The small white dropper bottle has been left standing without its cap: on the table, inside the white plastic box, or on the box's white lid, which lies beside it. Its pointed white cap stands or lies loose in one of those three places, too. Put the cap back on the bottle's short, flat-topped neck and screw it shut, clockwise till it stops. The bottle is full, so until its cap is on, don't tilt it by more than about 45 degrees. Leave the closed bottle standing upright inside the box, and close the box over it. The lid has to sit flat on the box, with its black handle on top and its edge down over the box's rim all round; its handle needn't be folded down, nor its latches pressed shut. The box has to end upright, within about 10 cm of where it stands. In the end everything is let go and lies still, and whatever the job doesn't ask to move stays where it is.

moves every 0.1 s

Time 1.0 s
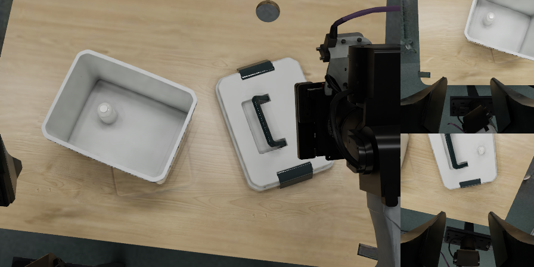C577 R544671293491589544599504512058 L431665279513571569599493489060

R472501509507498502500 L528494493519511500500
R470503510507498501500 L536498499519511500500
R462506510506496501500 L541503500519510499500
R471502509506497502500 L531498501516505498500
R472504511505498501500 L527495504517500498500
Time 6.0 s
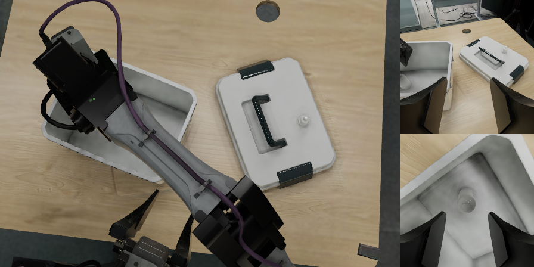C577 R454712316473587541584500555058 L493682268543498590590500457060

R501499502
R500499502
hold
hold
hold
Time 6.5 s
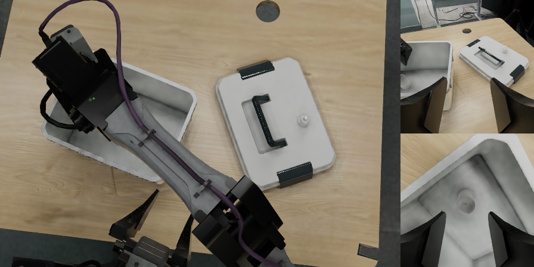C577 R454712316473587542584500555058 L493682268543498590590501457060

hold
R501508499
R501516499
R501523498
R502529497
R500525497
R499521499
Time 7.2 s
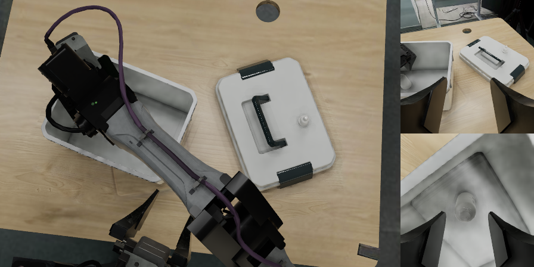C577 R454719316474587541584500554058 L493682268543498590590501457060

R499515499
R500511498
R500508497
R501508496
R502506496498500499489
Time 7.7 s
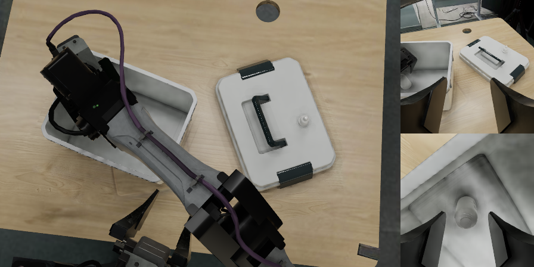C577 R454722316473587542584500554056 L493682268543498590590501457060

R501503497499500500489
R501501499499500500492
hold
hold
hold
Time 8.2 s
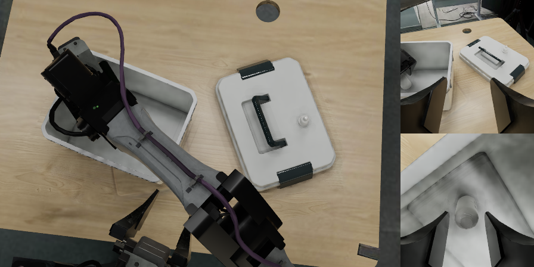C577 R454722316473587541584500554048 L493682268543498590590501457060

R500499499499500500460
R500499499499500500460
R500499499499500500468
R500499499500500500472
R500499499500500500472
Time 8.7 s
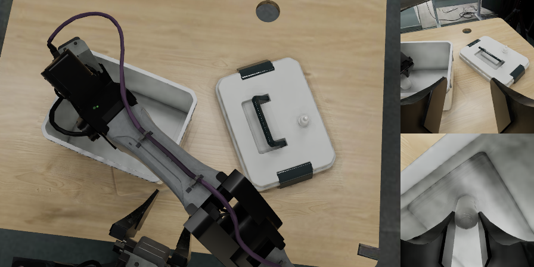C577 R454722316473587541584500554030 L493682268543498590590501457060

R500499499500500500472
R501488499500501500490
R502477499500503500490
R511465500502509501490
R519457501504514501490
R524459500505515501490
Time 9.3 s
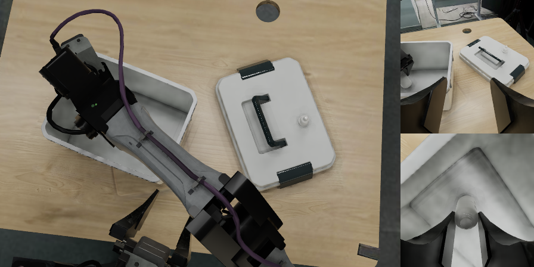C577 R456719315477588542588500548030 L493682268543498590590501457060

R531449501506516502490
R537445501507517503490
R541445500507518503490
R534459502506514501490
R536462503504515501490
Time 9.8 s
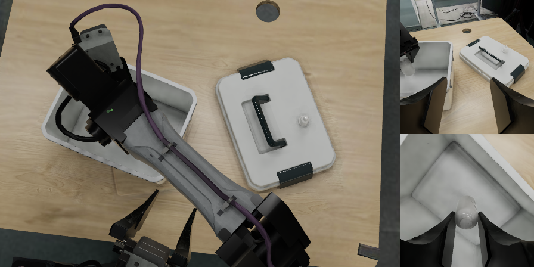C577 R464705313482585549594501534030 L493682268543498590590501457060

R539463502503515501490
R546459499502517501490
R539461500503513501490
R540459499503514502490
R542462496501514501490
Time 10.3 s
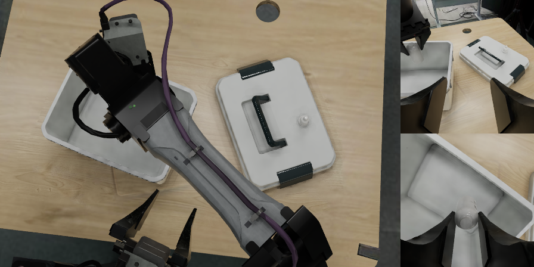C577 R474696313488585551598503519030 L493682268543498590590501457060

R547461494499516501490
R540467496500513501490
R542467495501513501490 L505501508501499500500
R545467493501514501490 L509503516501498500500
R552466491500516501490 L513503522502497498500
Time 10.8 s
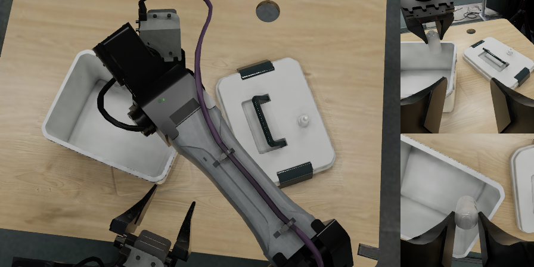C577 R486689312494587549600505504030 L492683271538498592593502462060

R544473493500513500490 L515501514
R546482491500513498490 L522499517502502496500
R548490489500514496490 L526498524503501494500
R555493487500515494490 L528497532504499493500
R553486490502516495490 L534497533505500493500
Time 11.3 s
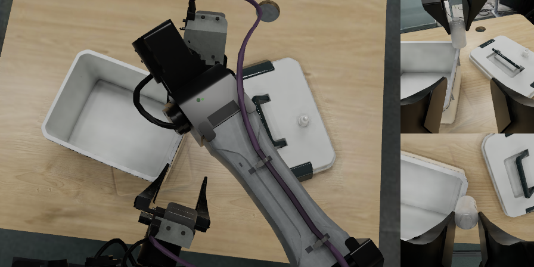C577 R501686309503589546599502488030 L497691282531500595595509469060

R548482492503515496490 L538489533506500489500
R543481493503514497490 L540480534508500485500
R533485493502510497490 L537477536508500485500
R525489493502506497490 L531476534508500487500
R517490493502504497490 L525475531507501488500
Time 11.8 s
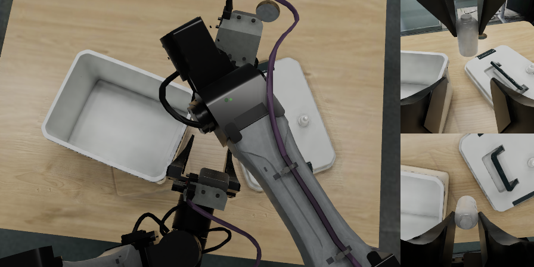C577 R510684308510589545597501477030 L507694295525495597597506476060

R515491494502503497490 L522477526506502491500
R514490494503503498490 L518481522505503493500
R513489495503502498490 L516484519505504495500
R511490496503502498490 L515486515504504495500
R508493498 L514487513504504496500
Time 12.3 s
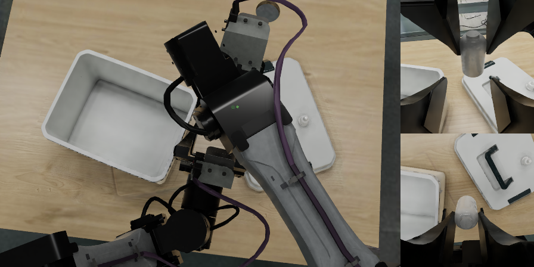C577 R512681307512587547597500475030 L510692302523493597597503477060

R505499500 L515486512503504495500
R503502500 L514487512503504496500
R501502500 L514488513503503496500
L513491513502503497500
L513492510502503498500
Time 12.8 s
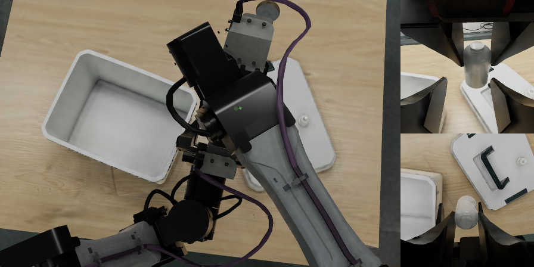C577 R513681307514587547597499474030 L511690305523491597597502477060

L512492507502504497500
L512493505502504498500
L511494505502503498500
L510494505502503498500
L510494505502503498500
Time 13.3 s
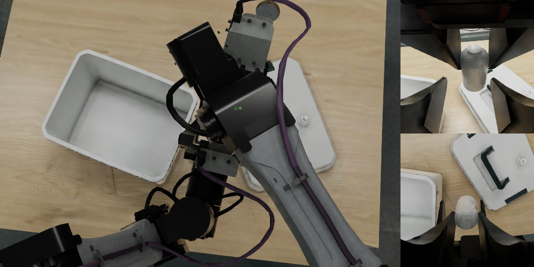C577 R513681307514587547597499474030 L512690306525491597597502476060

L508493504502502497490
L506494502501502497490
L503496500501501498493
L501497500
L500497500
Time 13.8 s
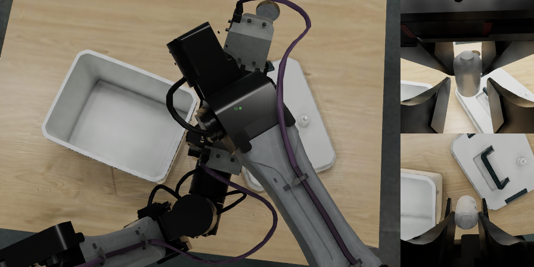C577 R513681307514587547597499474030 L514689307526490596596501474050

L500498500
L500498500500500499492
L500499500500500499492
L500499500500500499495
hold
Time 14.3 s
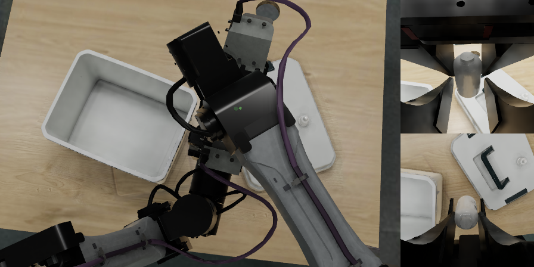C577 R513681306514587547597499474030 L514688307526489596596501474042

hold
hold
L499500500500500500460
L499500500500500500460
L499500500500500500471
L499500500500500500471
L499500500500500500471
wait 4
R499500500500499501518
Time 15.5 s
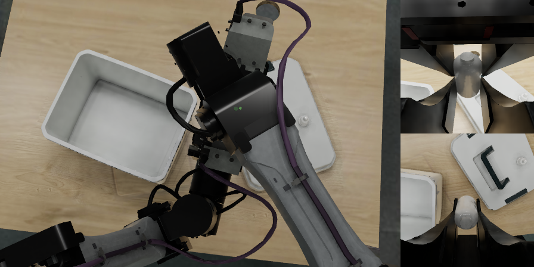C577 R513681306514587547597499474030 L514688307526489596596500473030

R499500500500499501518
R499500500500499501516
hold
hold
hold
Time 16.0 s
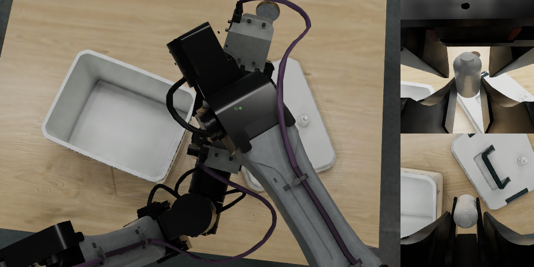C577 R513681306513587547597499474045 L514688307526489596597500474030

hold
R500489501
R500477501
R511468502499496501500
R522468503496492501500
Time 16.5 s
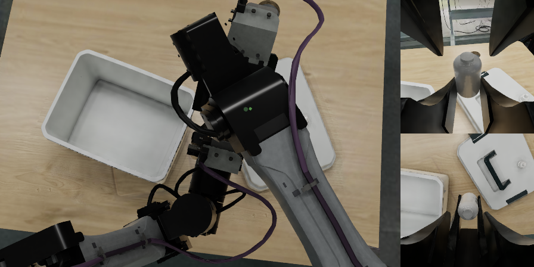C577 R514673308509586551597504476045 L514688307526489596597500474030

R536490501492488499500
R541506500490484498500
R537515498490482499500
R530520497491480500500
R524521499494478500500
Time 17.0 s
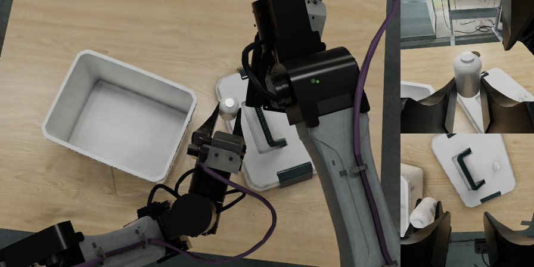C577 R532677308505592538599500487045 L514688307526489596597500474030

R517520502497479501500
R514524505497479500500
R513527508497479500500
R512527508498480499500
R513531509496481499500
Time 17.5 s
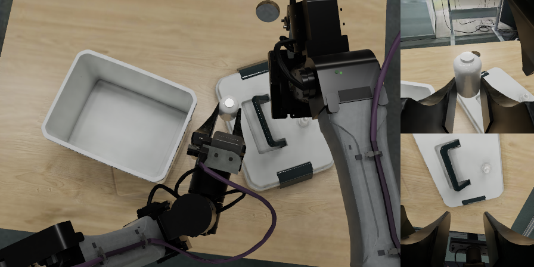C577 R540688307499595530600498508045 L514688307526489596596500474030

R514536511495482498500
R514539513494483498500
R514545512492484498500
R512543511491485499500
R511537510492486500500
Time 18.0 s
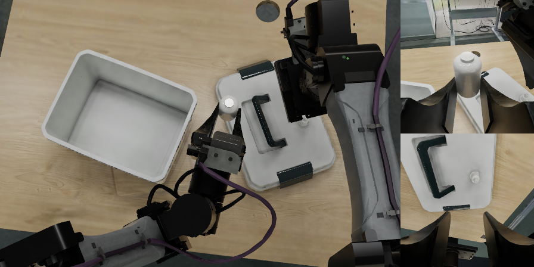C577 R547701310497598521597497525045 L514688307526489596596500474030

R509531509493488500500
R505523506495491501500
R501521503496493501500
R499520502496494501500
R499522501496494500500
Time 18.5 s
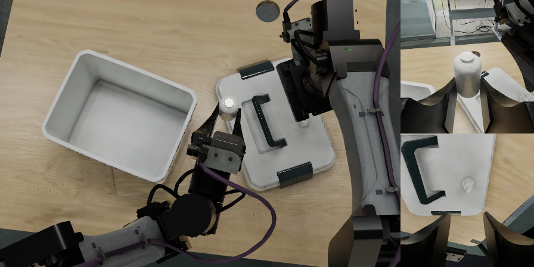C577 R550707312496598517594498534045 L514688307526489596596500474030

R499522501495495500500
R499521500495496500500
R499520500496496501500
R499520499496496500500
R499519499496497501500
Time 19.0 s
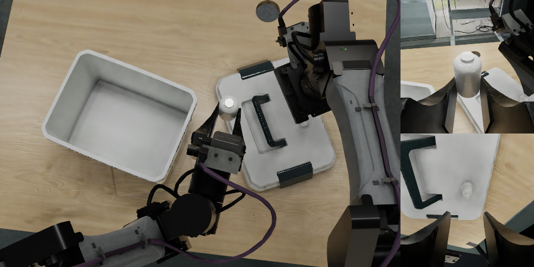C577 R550711312496599515593498538045 L514688307526489596596500474030

R499516500496498501500
R499513500496498501500
R498512499496499501500
R498511499497499501500
R498510499497499501500
R498510499497499501500
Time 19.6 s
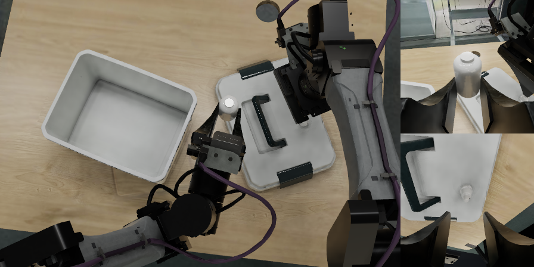C577 R550713312496599514592498539045 L514688307526489596596500474030

R498509498497499501500
R498506498
R499503499
hold
hold
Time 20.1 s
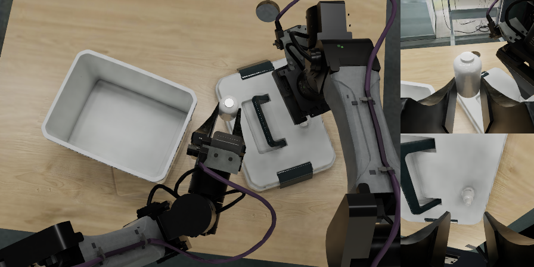C577 R550715312495599512592500540045 L514688307526489596596500474030

hold
R500508499
R500515500
R500521501
R501523503
R501520504
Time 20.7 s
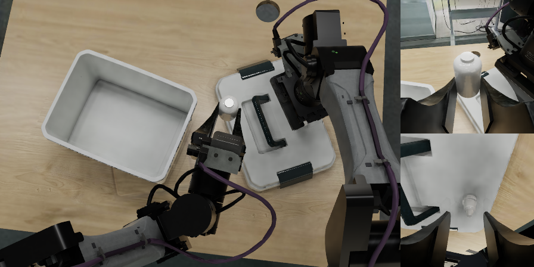C577 R550722311495599510592501540045 L514688307526489596596500474030

R501517506
R500509507
R500504506
R500500504
R500499502
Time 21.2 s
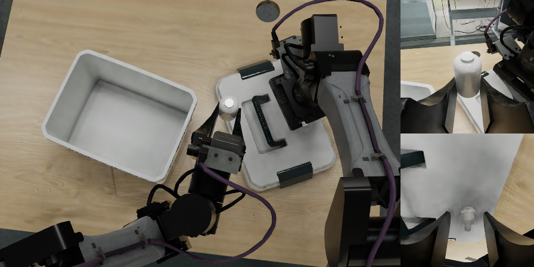C577 R550725312495599511592500540045 L514688307526489596596500474030

R500499501500500500490
R501499501500500500490
R501499501500500500493
hold
hold
hold
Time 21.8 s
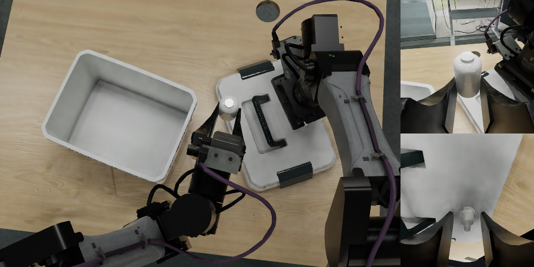C577 R550725312495599511592500540037 L514688307526489596596500474030

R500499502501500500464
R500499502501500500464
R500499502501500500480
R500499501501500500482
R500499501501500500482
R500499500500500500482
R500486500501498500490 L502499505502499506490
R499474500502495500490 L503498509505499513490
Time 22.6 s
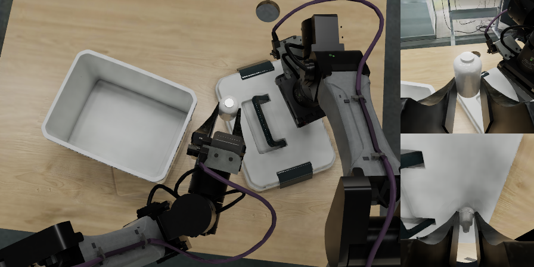C577 R550725312495599512591500540020 L514688307526489596596502474030

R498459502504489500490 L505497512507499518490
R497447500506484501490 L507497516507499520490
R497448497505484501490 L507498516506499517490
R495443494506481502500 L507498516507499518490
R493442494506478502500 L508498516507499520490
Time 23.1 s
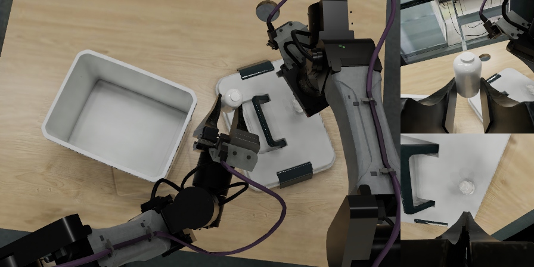C577 R550712315492598517583498555000 L514687311528487595594523475030

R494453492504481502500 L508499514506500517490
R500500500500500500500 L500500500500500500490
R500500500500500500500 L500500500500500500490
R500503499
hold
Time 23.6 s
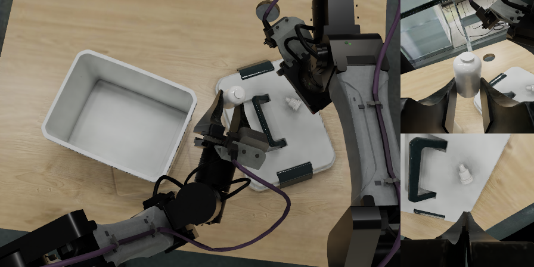C577 R549708316489598518579497562000 L514687312529487595592530476030

hold
hold
R498503502495496496540
R496506503491492492540
R494508506488487489533
R494509500485484486507
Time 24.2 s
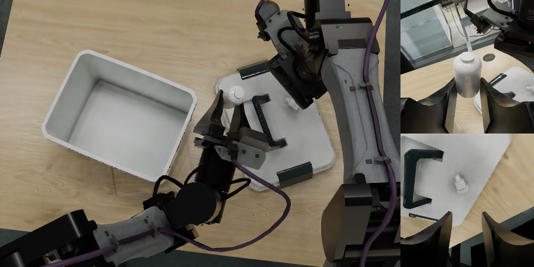C577 R548710320492599512575498567041 L514687312529487595592530476030

R494506496484483484500
R498503493484484483500
R501500490486488485500
R504501488488490487500
R506501487489491488500
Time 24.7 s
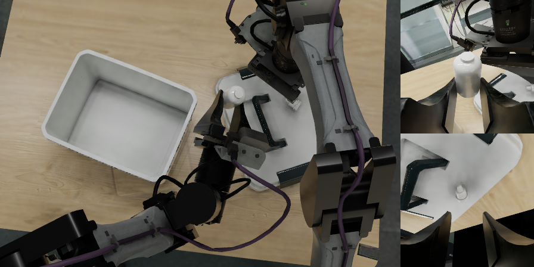C577 R545713322503600500563499577043 L514687312529487595592530476030

R505503489490491488500
R503505491490490488500
R502503491491491489500
R503500491493494491500
R504496491494496493500
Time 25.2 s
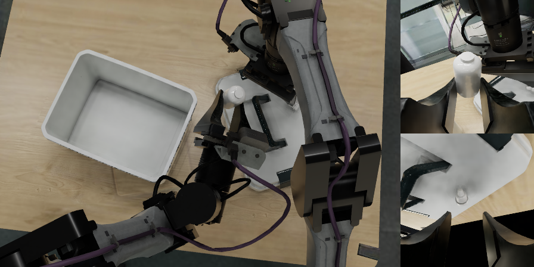C577 R545716322510599494557499582043 L515687312529487595592530476030

R505494491496497494500
R504495492496497495500
R504497491495497495500
R502497492496498496500
R501498494497499497500
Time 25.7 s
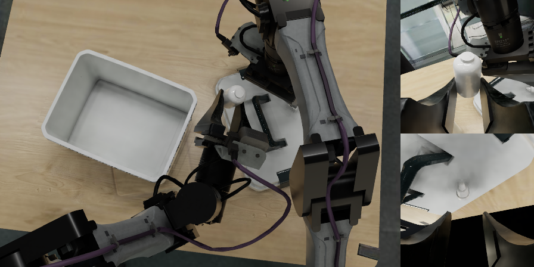C577 R546715321514599491555500583043 L515687312529487595593529476030

R500499497
hold
hold
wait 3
R499508500501500501500
R498516500501499501500
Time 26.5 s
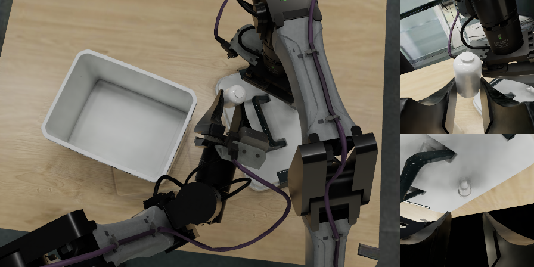C577 R546715320515598489555500584043 L515687312529487595593529476030

R497524500
R496527502502498501500
R495525505503498502500
R495523506504497502500
R495517506504498502500
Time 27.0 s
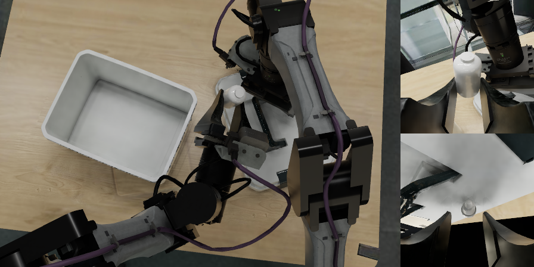C577 R546723318516598488554502584043 L515687312529487595593529476030

R496512505503498502500
R496507506503499502500
R497506504503499501500
R497505503502499501493
R497505503502499501493
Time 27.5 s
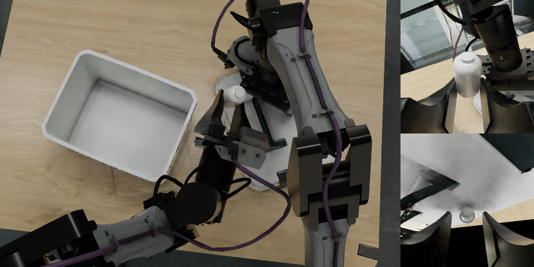C577 R545725319516598489554501584040 L515687312529487595593529476030

R498504502502499501494
R499503501
hold
R499498501
R499498501501500501463
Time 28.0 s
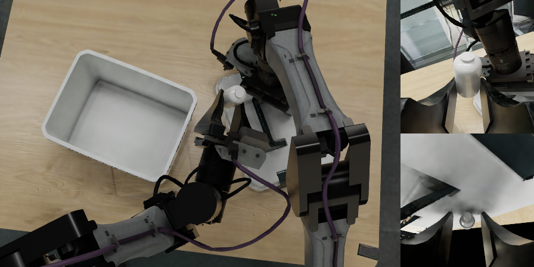C577 R545726319516598490553500585029 L515687312529487595593529476030

R499498501501500501463
R499497499500500501480
R499497499500500501482
R499497499500500501482
R499497499500500501482
R499486498500500502490 L493500498498500500490
R499475498501501503490 L485499495495501500490
R500470488505501510490 L478499492493501501490
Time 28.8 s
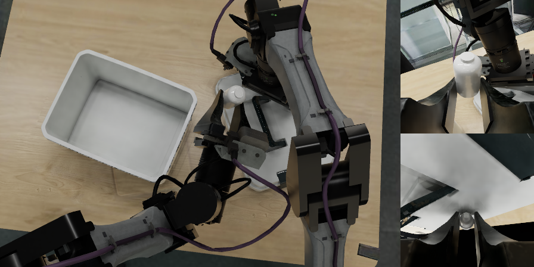C577 R545726319515598491552500585019 L514687312529488595593529476030

R502467478509502516490 L471499491491501501490
R502468472513503520490 L478504493493501502490
R502475479517504523490 L488512495494502504490
R499485487519504523490 L496518496494503505490
R496491489519504524490 L497516496495503505490
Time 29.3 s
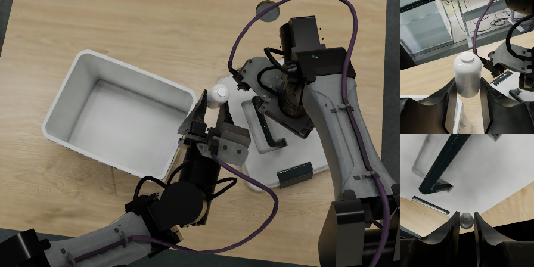C577 R546717304493600503556502583019 L508684311527491596593527476030

R494492491520504524490 L497513496496503503490
R493490493522504524490 L497510496497503502490
R493488494523505524490 L497507497498503501490
R493487494523505524490 L499501498
R494488493523506524490 L500498499
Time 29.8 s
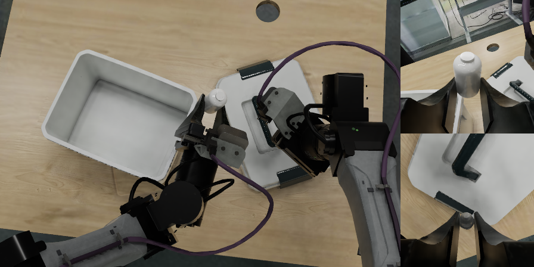C577 R546716291468592524562501579019 L507687310530495595592529473030

R495489491523506524490 L500498500
R496490486523506523490
R497490484523506523490
R499492481523506522490
R501494479523506522490
